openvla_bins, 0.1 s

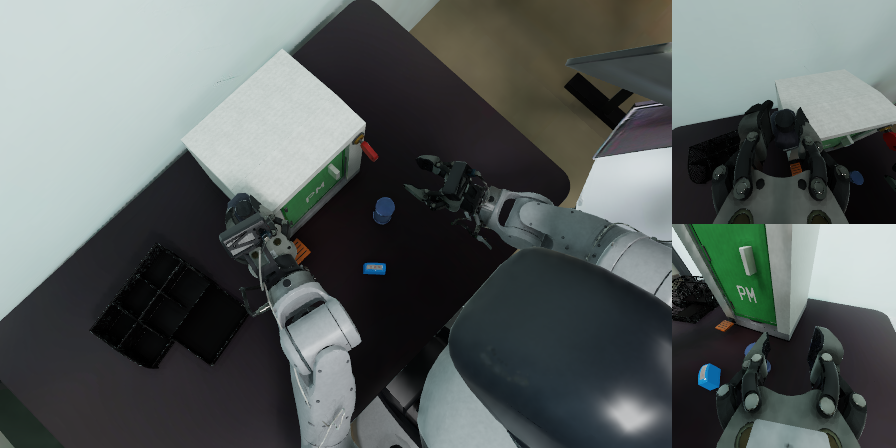R 158 -103 1216, -90 -40 18, 43 -88 18, 54. L -148 -24 963, -51 -76 39, 85 -52 10, 27. Camera 1334, 0 -19 -98

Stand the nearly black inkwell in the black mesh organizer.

128 128 128 128 128 128 116 120 139 129 128 128 126 0
